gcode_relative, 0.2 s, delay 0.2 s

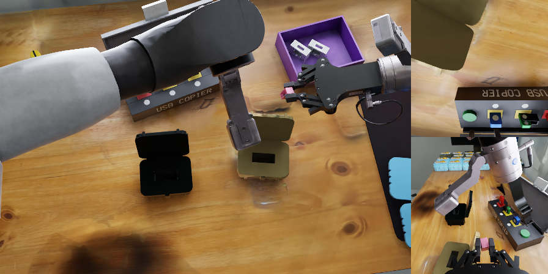R 449 -146 151, -1 96 -27, 100 1 1, 13. L 553 -6 87, 41 8 -91, -31 95 -6, 32. Camera 125 14 812, 36 -2 -93, -5 -100 0

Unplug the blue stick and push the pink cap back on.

T1 G91 G1 X0.0 Y0.0 Z0.0 A0.0 B0.0 C0.0 S0.0
T2 G91 G1 X-1.1 Y4.6 Z-2.4 A1.0 B0.2 C0.4 S31.6
